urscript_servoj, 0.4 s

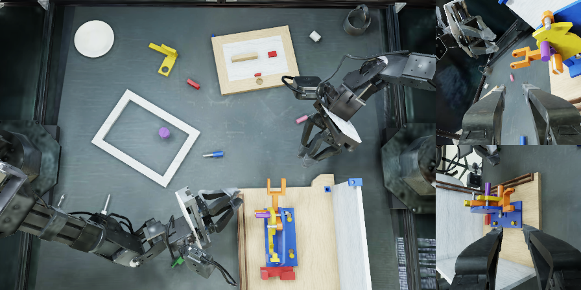R joints -37 -11 51 66 65 -64, 0 -165 145, -62 55 -55, 69 5 -72, 22. L joints -31 28 29 -65 -67 81, -76 -32 121, 44 -89 -11, -61 -20 -76, 19. Camera -122 3 857, 20 0 -98, 1 -100 0
servoj([-0.6499, -0.1863, 0.8829, 1.1595, 1.1401, -1.1113]) # right
rq_move(165) # right
servoj([-0.5332, 0.4823, 0.5017, -1.1380, -1.1700, 1.4155]) # left
rq_move(176) # left

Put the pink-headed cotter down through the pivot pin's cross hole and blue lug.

servoj([-0.5821, -0.1165, 0.6900, 0.5624, 1.0171, -1.0774]) # right
rq_move(139) # right
servoj([-0.3926, 0.5037, 0.5022, -1.2774, -1.3021, 1.1161]) # left
rq_move(152) # left
